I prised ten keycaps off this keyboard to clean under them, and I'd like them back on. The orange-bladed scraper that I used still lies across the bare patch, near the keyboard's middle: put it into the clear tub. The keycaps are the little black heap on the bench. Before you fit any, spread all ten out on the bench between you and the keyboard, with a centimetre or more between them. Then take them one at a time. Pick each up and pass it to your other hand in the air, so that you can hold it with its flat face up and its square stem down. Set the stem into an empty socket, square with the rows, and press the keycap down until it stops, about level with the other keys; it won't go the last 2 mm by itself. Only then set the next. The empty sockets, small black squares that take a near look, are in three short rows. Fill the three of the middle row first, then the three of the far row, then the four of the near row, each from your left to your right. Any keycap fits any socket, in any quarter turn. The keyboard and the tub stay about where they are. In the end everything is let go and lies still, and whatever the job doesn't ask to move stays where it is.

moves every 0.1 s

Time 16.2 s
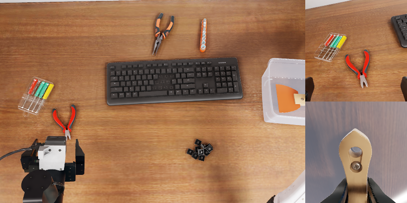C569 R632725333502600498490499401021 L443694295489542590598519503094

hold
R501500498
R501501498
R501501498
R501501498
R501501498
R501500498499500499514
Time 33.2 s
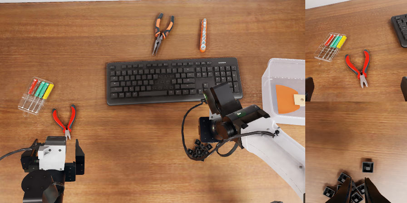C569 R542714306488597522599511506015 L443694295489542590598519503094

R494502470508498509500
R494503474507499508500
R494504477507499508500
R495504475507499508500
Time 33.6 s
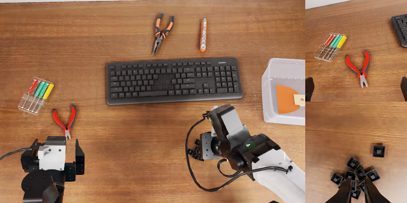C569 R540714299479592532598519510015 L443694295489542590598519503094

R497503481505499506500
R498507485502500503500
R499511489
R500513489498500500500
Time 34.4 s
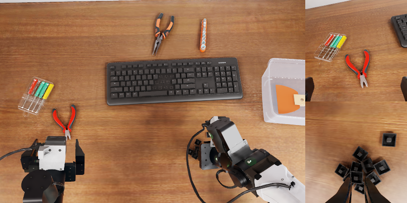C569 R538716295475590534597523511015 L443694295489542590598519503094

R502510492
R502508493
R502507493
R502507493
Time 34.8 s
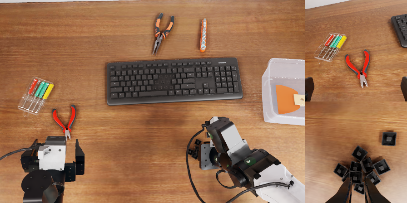C569 R538717294475591534597523511015 L443694295489542590598519503094

R502508493
R501505494
R501503497
hold
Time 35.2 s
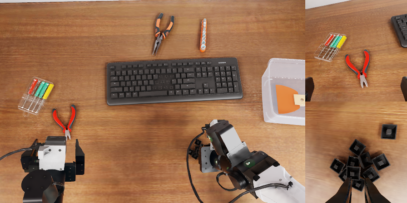C569 R539719293476591533597522511015 L443694295489542590598519503094

hold
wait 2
R498499501495500496500
R496498502490500491500
R493496505487500488500
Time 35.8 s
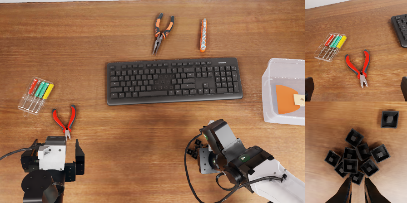C569 R539721290480595525598518510015 L443694295489542590598519503094

R490490512488501488500
R492491513489501488500
R492492513489501488500
R494494511494501492500
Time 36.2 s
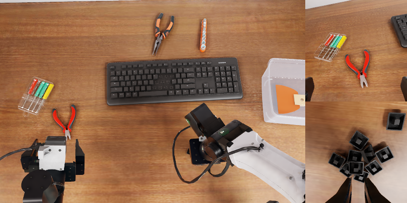C569 R537719291494600507599506509015 L443694295489542590598519503094

R495495510498501496500
R498495507
R498496506
R498496506
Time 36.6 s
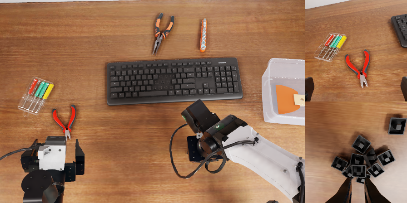C569 R536719293496600505600504508015 L443694295489542590598519503094

R498496506
R499497504
R500499502
hold
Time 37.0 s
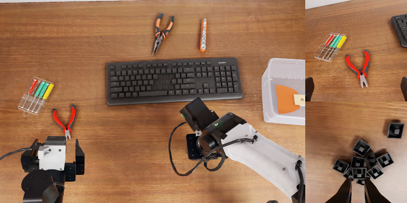C569 R536718294497600506600503508015 L443694295489542590598519503094

hold
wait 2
R500503500499499499500
R500506499
R501508499498499498500
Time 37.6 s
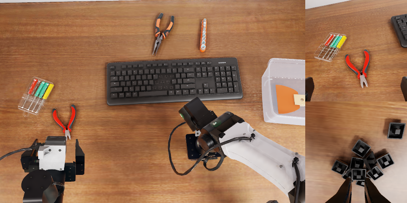C569 R536719294498600504600502508015 L443694295489542590598519503094

R502506499
R501507499498499499500
R500508500
R500507501499499499500
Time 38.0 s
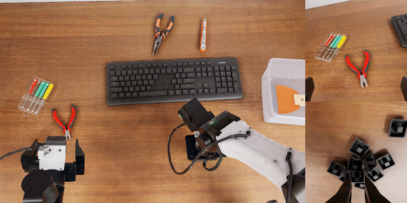C569 R537721293500600502600500508015 L443694295489542590598519503094

R500504501
R500502501
R499500502
R499500502
R499500502
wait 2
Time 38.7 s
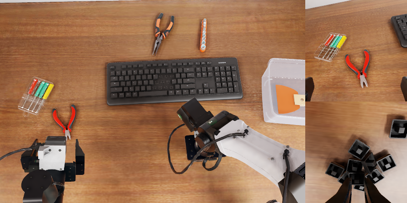C569 R537722293501600501600499508015 L443694295489542590598519503094

R499501501501499501491
R500501501500500501491
hold
R501501498
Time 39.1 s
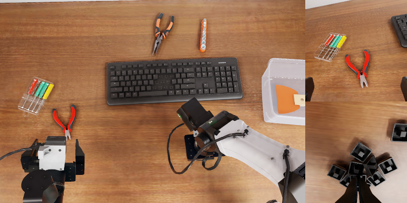C569 R536722294500600502600500509004 L443694295489542590598519503094

R501501498
R501501498
R496493505503500502500
R491485511506500505500
R493478501506501505500
R496471490505502506500
R500478475503504505500
R504492466500505504500
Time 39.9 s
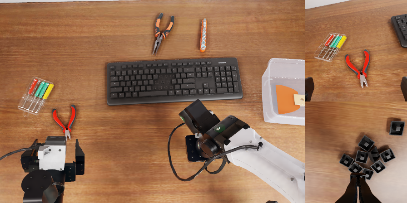C569 R535715293495599509599504509004 L443694295489542590598519503094

R508503462497506502500
R508506466496506501500
R505504476497505501500
R504508484496504499500
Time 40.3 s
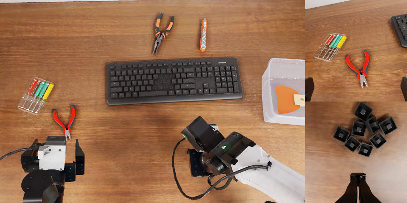C569 R537716283494600507600505506004 L443694295489542590598519503094

R504512489495503497500
R504514490494502496500
R503515491495502496500
R502513492496502497500
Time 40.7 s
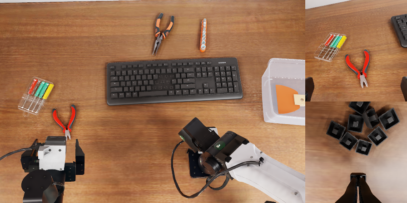C569 R537719282498600503600502504004 L443694295489542590598519503094

R503512493496501497500
R503512492496501497500
R503511493496501497500
R502509493497501498500
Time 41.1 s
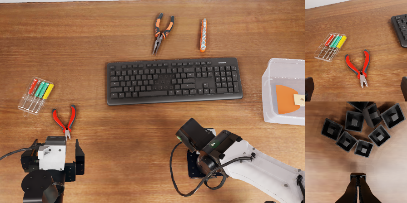C569 R537721281500600500600500504004 L443694295489542590598519503094

R502506494
R501504494
R502503494
R502503494
R502503494
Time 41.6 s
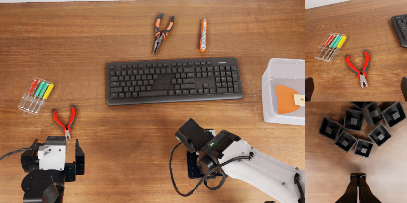C569 R537722281501600499600499504004 L443694295489542590598519503094

R502503495
R501502497
hold
hold
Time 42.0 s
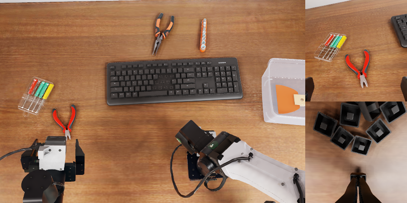C569 R538723280502600499600498503004 L443694295489542590598519503094

hold
R500499500500500500512
R500499500500500500512
R500499500500500501507
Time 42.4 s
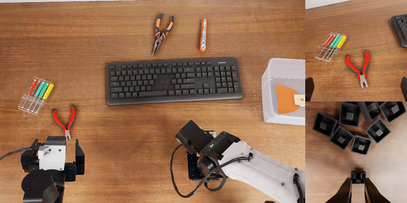C569 R538723280502600499600498503015 L443694295489542590598519503094

hold
hold
hold
R494492507503500503500
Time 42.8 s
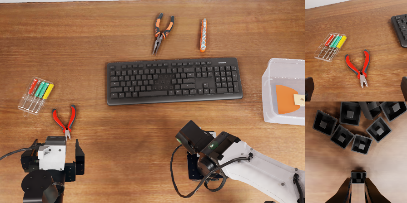C569 R538723280501600499600499503015 L443694295489542590598519503094

R489486513506500505500
R491478515506502505500
R493471516504504504500
R496475516503511504500
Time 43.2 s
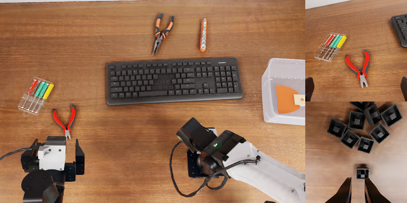C569 R536718282498600502600502502015 L443694295489542590598519503094

R499484517503519504500
R502491516502524503500
R503492516501527503500
R504492518502529503500
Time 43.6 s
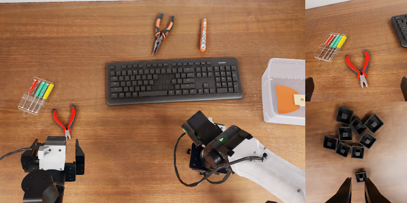C569 R538716285497600504598504480015 L443694295489542590598519503094

R504493518502529503500
R504493518502529503500
R504493520502529503500
R502494520502529504500
